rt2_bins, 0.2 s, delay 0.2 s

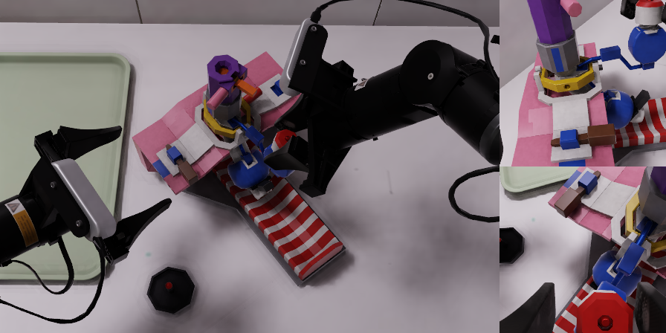R 322 -31 195, 10 63 -77, 97 -24 -7, 45. L 283 138 197, 60 -74 -31, -80 -59 -15, 98. Camera -28 -8 864, 43 2 -90, 2 -100 -1

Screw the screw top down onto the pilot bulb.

0 128 126 129 145 124 123 138 128 128 128 128 128 128 1
